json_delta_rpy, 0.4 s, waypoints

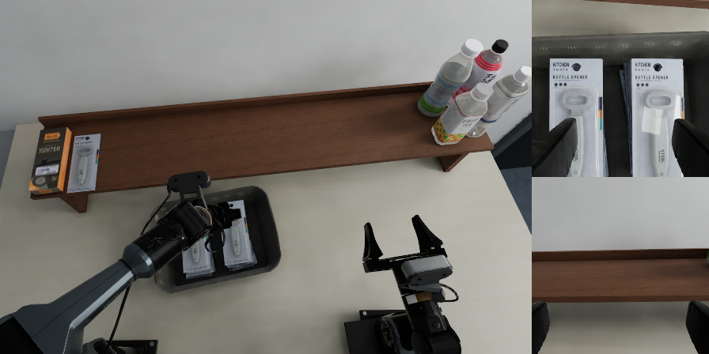R 190 -290 242, 100 6 1, 6 -100 -3, 100. L 277 95 176, 41 -6 -91, 3 -100 8, 66. Camera -3 9 902, 45 -7 -89, -11 -99 2

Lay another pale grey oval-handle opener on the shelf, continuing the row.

{"right": {"position": {"x": 0.0, "y": 0.0, "z": 0.1}}, "left": {"position": {"x": -34.7, "y": -59.0, "z": -4.7}, "rotation": {"roll": -0.1, "pitch": -1.1, "yaw": 1.0}, "grip": 0.67}}
